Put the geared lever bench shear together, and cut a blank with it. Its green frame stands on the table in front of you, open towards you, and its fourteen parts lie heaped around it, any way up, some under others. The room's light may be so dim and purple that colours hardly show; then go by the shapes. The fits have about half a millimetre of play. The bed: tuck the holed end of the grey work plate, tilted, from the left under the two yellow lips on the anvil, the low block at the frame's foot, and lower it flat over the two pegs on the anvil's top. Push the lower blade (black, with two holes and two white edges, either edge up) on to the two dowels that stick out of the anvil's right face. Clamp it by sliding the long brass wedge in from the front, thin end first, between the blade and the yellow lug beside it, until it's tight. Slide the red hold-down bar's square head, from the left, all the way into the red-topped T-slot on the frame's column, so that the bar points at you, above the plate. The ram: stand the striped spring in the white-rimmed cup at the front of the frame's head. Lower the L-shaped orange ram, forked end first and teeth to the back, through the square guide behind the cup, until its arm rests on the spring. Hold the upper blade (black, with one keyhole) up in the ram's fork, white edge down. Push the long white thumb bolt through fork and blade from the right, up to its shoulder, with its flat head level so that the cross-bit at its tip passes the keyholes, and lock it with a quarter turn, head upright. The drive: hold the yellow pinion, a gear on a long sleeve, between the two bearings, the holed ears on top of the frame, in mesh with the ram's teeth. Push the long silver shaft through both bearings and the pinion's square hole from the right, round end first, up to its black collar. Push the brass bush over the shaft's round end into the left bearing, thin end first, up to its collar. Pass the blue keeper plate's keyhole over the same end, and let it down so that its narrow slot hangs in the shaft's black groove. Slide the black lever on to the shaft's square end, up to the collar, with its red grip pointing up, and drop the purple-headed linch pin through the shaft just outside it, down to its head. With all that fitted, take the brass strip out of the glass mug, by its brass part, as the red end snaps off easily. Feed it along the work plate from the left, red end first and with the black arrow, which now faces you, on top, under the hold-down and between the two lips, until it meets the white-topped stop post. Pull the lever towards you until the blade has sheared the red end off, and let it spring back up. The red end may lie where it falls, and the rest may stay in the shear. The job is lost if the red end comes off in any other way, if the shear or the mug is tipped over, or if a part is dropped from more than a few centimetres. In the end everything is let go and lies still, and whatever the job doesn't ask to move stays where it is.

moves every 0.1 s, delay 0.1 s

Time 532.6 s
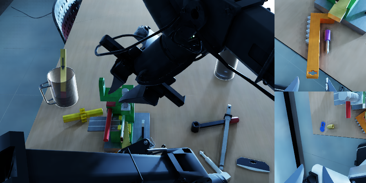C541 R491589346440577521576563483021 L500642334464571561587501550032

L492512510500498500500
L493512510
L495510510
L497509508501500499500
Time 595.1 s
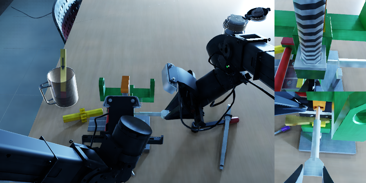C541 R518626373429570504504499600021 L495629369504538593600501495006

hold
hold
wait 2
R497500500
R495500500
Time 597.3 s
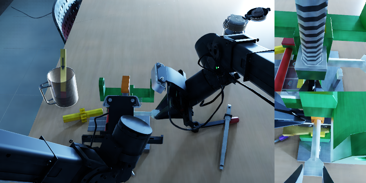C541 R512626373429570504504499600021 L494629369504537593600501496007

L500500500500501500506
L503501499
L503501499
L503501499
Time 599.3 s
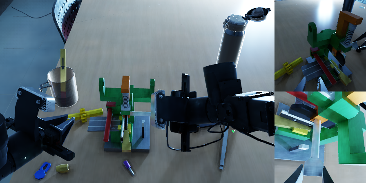C541 R513626374431553549504435576021 L464608355558520579581500441015

R500499500518500498490 L479493491505524500500
R501499500512500499490 L489497492503517500500
R500499501511500499490 L492495492502515500500
R500500500511500499490 L489495494502514499500
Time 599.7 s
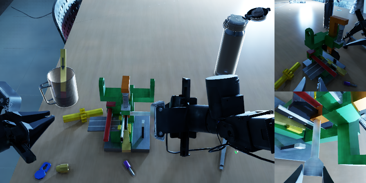C541 R513626374432546557504424565021 L458606353572516568568503427015

R500499500511500499490 L487495495502513499500
R500499500509500499490 L492497495501511499500
R500499500508500499490 L494497495501510500500
R500499500509500499490 L495498496500508500500
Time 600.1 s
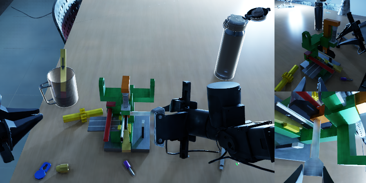C541 R513626374432539562503417556021 L453603352581512557557505418015

R500499500509500500490 L495499497500507499500
R500499501508500500490 L495499497500507499500
R500499501508500500490 L495499497500507499500
R500499501512500499490 L498499497500505500500
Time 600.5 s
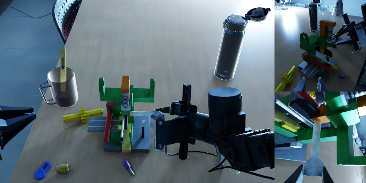C541 R513625374432534565503413549021 L450602351585511552552507415015

R500499500516500499490 L500501498499503500500
R500499500519500499490 L501502498
R500499500519500499490 L501501499
R500498500519501499490 L501501499
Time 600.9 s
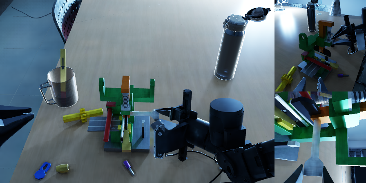C541 R513625374432521570502405531021 L450602351585512551551507414015

R500498500519501499490 L501501499
R500498500519501499490
R500498500519501499490
R500498500518501499490
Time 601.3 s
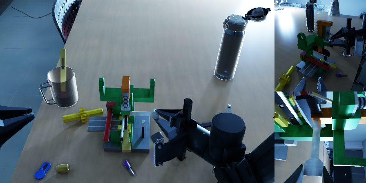C541 R512625374432506573502400510021 L450602351586512550550506413015

R500498500516501499490
R500498500510501499490
R500498500505501499490
hold
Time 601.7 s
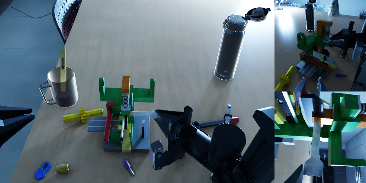C541 R512625374432497573501400497021 L450602351586512550549506413015

hold
R501499501
R502498501500500500490
R502498501
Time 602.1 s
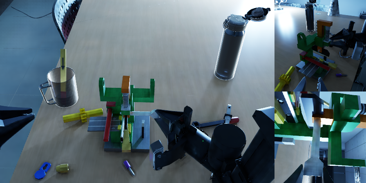C541 R512625374432497573501400497021 L450602351586512550549506413015

R502499501
R502499501500501500514
R502499501500501500509
R502499501500501500507
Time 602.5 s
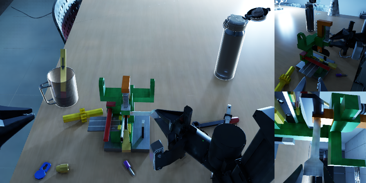C541 R511625373430497572501400497030 L450602351586512550549506413015

R506500503
R506500503
R505500502
R509500496
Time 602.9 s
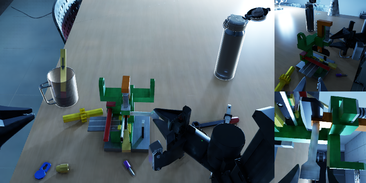C541 R512625374431497572501400497030 L450602351586512550549506413015

R513501489
R517499484500499499500
R518498482
R515497490499498496500
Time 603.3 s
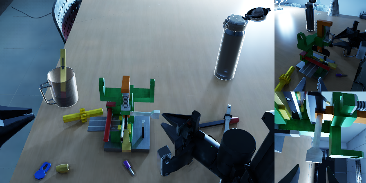C541 R517625369432499573500400498030 L450602351586512550549506413015

R511499498498498494500
R510500502495497491500
R512504502493497489500
R514504503492497487493
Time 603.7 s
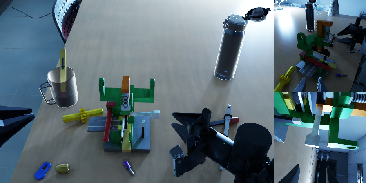C541 R523624369431506572492400501030 L450602351586512550549506413015

R515507503491497485493
R516508503490496484500
R516509503490495483500
R517510502489495482500
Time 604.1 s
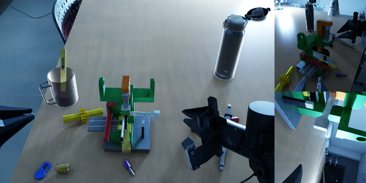C541 R530624371432525569474404510024 L450602351586512550549506413015

R517511502488495481500
R517511501488495481500
R517512501488496481500
R518512502488496480500
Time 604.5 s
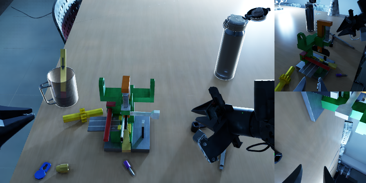C541 R536625373438549561452414519024 L450602351586512550549506413015

R518513502487496480500
R517515501487495480500
R516515500487495481500
R517515501487496481500
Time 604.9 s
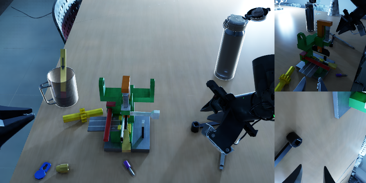C541 R543628376450570551432432527024 L450602351586512550549506413015

R517513501487496480500
R516513500487496480500
R516513499487495481500
R517513499487495481500
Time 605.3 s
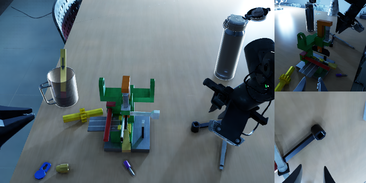C541 R551631379470588537415458532024 L450602351586512550549506413015

R516511499488496482500
R510508497491497488500
R509507497492498490500
R509507499492498490500
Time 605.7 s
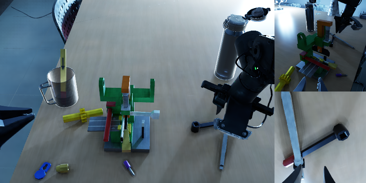C541 R555633380484595528409475532024 L450602351586512550549506413015

R508507499493497490500
R507506497493497491500
R504504496495498495500
R505504497495499495500
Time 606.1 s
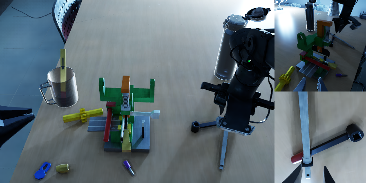C541 R559634380495598521406488531024 L450602351586512550549506413015

R506505498494499494500
R507506498493498492500
R504505496495498494500
R501504495496499497500
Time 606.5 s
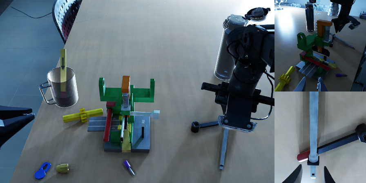C541 R561635381502598517405497531024 L450602351586512550549506413015

R500503496
R499503496
R499503496
R499503496
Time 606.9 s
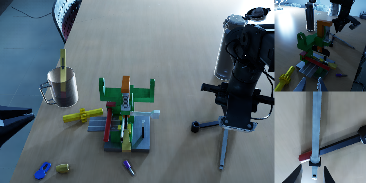C541 R561635381503599517405497530024 L450602351586512550549506413015

R500502497
hold
hold
hold
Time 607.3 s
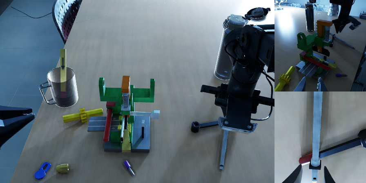C541 R561636380503599515405498530024 L450602351586512550549506413015

hold
R500510501
R501518502500500501500
R501517503
R500514504
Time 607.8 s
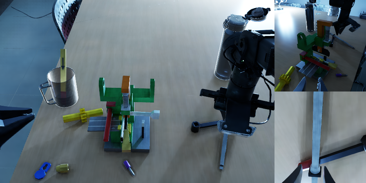C541 R561641380503599514405499530024 L450602351586512550549506413015

R499511504
R500512502
R500510502501500502500
R500506502
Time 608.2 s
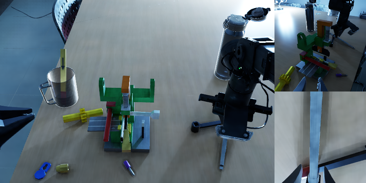C541 R561644381503599514405498530024 L450602351586512550549506413015

R500506502
R499507502
R499509502
R500508502
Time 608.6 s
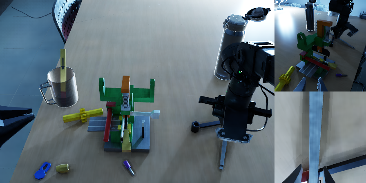C541 R561647381502599515405497530024 L450602351586512550549506413015

R500505501500500501476
R499503501500500501476
R499501501500500501489
R500501500500500501491
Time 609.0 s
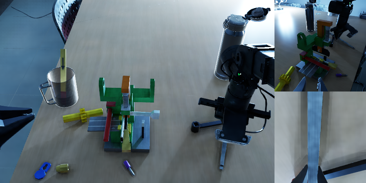C541 R561648381502599515405497530010 L450602351586512550549506413015

R500501500500500501491
R500501500500500501491
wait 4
R499489500
R499477500
R498473497500506500491
R497476493499511500491
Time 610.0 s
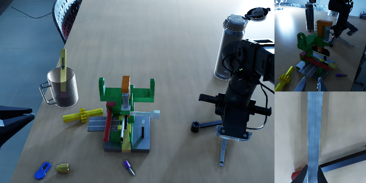C541 R561644382501599515405496531010 L450602351586512550549506413015

R496486490498517501491
R495492489499521500491
R495496489499523500491
R495497489499524500491
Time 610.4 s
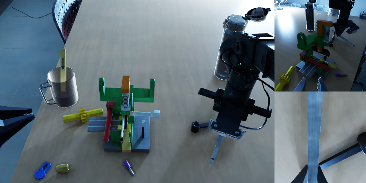C541 R558641378502599511414496552010 L450602351586512550549506413015

R495497490499524501491
R496497490499524501491
R495498489499524500491
R495498489499523500491
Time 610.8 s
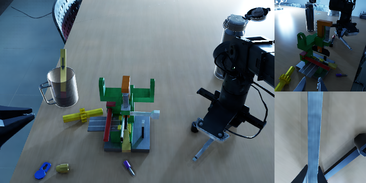C541 R556643375503600509430496571010 L450602351586512550549506413015

R495497489499523500491
R495497489499524501491
R495497489499524501491
R495498489499524501491
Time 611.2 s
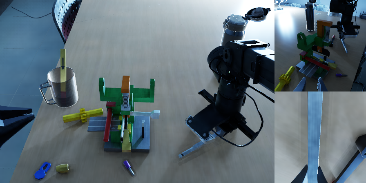C541 R554644371504600505455497589010 L450602351586512550549506413015

R494498489499523501491
R494498489499523501491
R493498490499523501491
R493498490498524501491
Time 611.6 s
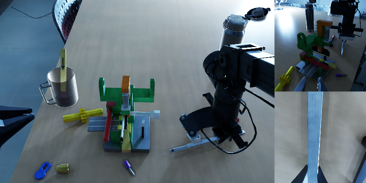C541 R552645367504600502481499598010 L450602351586512550549506413015

R494501491499519501491
R496505493499514501491
R497505496500510501491
R498503500501506500491
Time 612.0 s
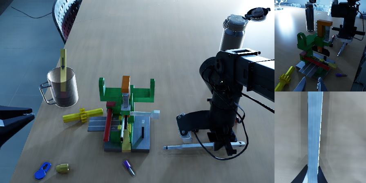C541 R551648364503600499500501600010 L450602351586512550549506413015

R499503500501503500491
R499504501
R499505501
R499504501
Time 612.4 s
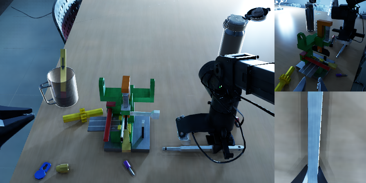C541 R550650364503600500502500600010 L450602351586512550549506413015

R499502501
hold
hold
hold
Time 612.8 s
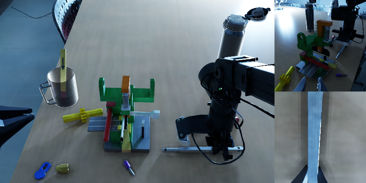C541 R550651364503600500502500600010 L450602351586512550549506413015

R500499500
R500500500
R501500500500500500514
R501500500500499500512
R501500500500499500509
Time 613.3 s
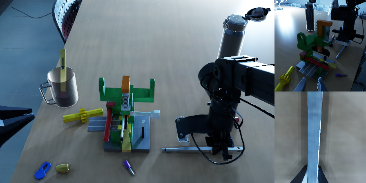C541 R550651364503600500502500600020 L450602351586512550549506413015

hold
hold
hold
R500492499 L501502502496497497500
R499485499 L501504505493493494500
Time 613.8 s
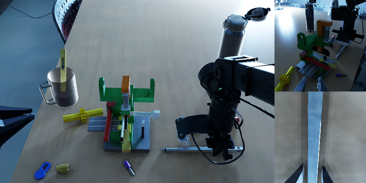C541 R550651364503600500502500600020 L450602351586511550550505414015

R499475499500501501500 L501508509489489491500
R499469498501501502500 L500509511487486490500
R497472495502503508500 L500508512486485489519
R496478492503505513500 L500508513486485488519
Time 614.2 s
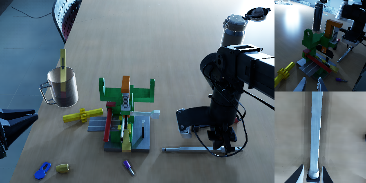C541 R549642364500600501502499600020 L451605354579511561562486422022

R495481490504506517500 L500508513486485488512
R493481492506507519500 L500509513485485488500
R491480493507507520500 L500509512485485489500
R491480493507507520500 L499510512485484489500
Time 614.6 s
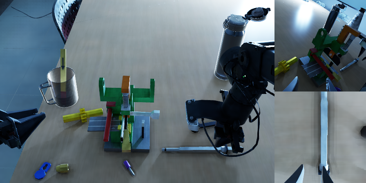C541 R548636360478597507512495599020 L451609358569513571570464439033

R491480493506507520500 L499510512486484489500
R491479494506507520500 L499510512486485489500
R490479494506507521500 L499510512486485488500
R490479493507507521500 L499510512486485488500
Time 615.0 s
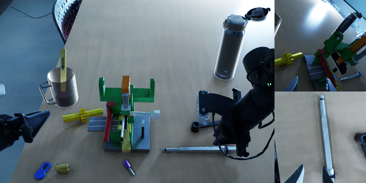C541 R546630357459590516521492597020 L451613362559518579574448457033

R490478493507507521500 L499510512486484489500
R491477494507506521500 L499509511486484489500
R491477494506506521500 L498510511485484489500
R491478493506506521500 L498511511485485489500
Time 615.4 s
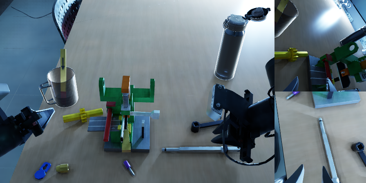C541 R543623353438574528533492594020 L452617366545526585570430484033

R492477493506507521500 L499512511485485489500
R492476494507507521500 L499512510485485489500
R492476494507506521500 L499511510485484489500
R492476494507506521500 L499512510485484489500
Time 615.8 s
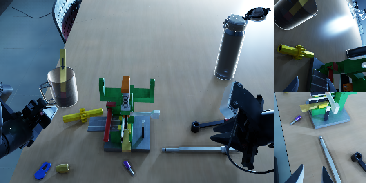C541 R541617350427557538542494590020 L452620370535536586562422507033

R492475494507506521500 L499512510485484489500
R493474494507506521500 L498513509485485489500
R493474493507506521500 L498512509486485489500
R493474493507506521500 L499513508485485489500
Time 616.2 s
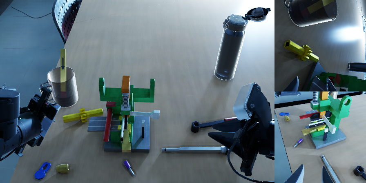C541 R538609346419532550552500585020 L452625374525549584546418534033

R495476495506505518500 L500513508485484489500
R496478497505504515500 L499512508485484490500
R497485498503502508500 L499513508485484490500
R498491500502500504500 L498513507485485490500
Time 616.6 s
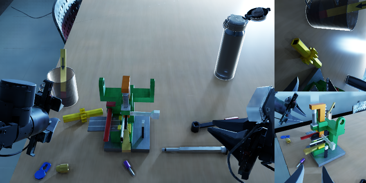C541 R537604345418515555557505582020 L453628377519559578529420553033

R499495501 L499513507485485490500
R499497500 L498513507485484490500
R500497500 L498513507485484490500
R500498500 L497513506485485491500
